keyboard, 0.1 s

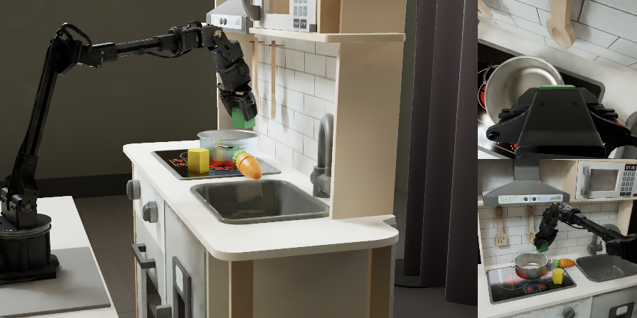R 6 198 1434, 33 90 28, 61 2 -79, 37. Camera 305, 0 20 98, 100 0 0

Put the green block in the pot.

> a3 f13 w12 k1 q1 j1 x37
